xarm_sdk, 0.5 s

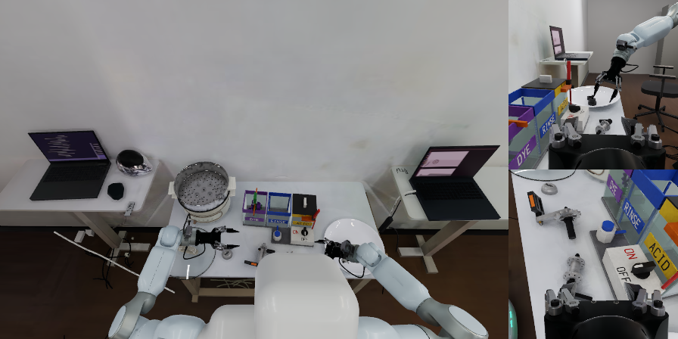R 443 -240 105, 37 62 -69, 91 -37 16, 72. L 443 127 225, 8 -97 -23, -100 -7 -1, 68. Camera -68 36 1339, 64 1 -77, 1 -100 -1
right.set_servo_cartesian([443.4, -240.5, 105.3, 167.0, -44.7, 77.0])
right.set_gripper_position(683)
left.set_servo_cartesian([442.5, 126.9, 224.7, -177.0, -76.4, -88.6])
left.set_gripper_position(647)

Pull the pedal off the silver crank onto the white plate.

right.set_servo_cartesian([405.7, -89.3, 96.8, 158.6, -47.0, 89.1])
right.set_gripper_position(685)
left.set_servo_cartesian([441.6, 128.0, 223.2, -176.8, -75.9, -89.1])
left.set_gripper_position(649)
